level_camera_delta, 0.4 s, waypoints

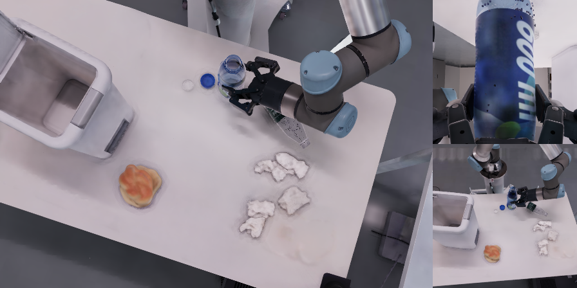R 38 1000 319, -74 47 47, -54 0 -84, 65. Camera 1116, 0 99 15, 100 0 0

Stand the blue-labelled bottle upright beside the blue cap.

R499503501500500500460
